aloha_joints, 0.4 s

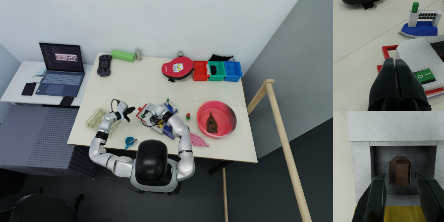R joints -94 -9 74 48 60 71 31, 345 33 85, 14 23 -96, 86 -50 0, 29. L joints -30 65 -23 8 -53 19 -40, 374 171 145, 66 -67 -34, -71 -71 0, 0. Camera -127 -45 1083, 47 1 -88, 6 -100 2
[-0.515, 1.133, -0.396, 0.133, -0.933, 0.329, -0.690, 0.00, -1.641, -0.149, 1.290, 0.836, 1.051, 1.246, 0.539, 0.36]

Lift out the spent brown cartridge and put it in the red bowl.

[-0.515, 1.134, -0.396, 0.133, -0.933, 0.329, -0.690, 0.00, -1.604, -0.084, 1.312, 0.939, 1.012, 1.177, 0.558, 0.00]
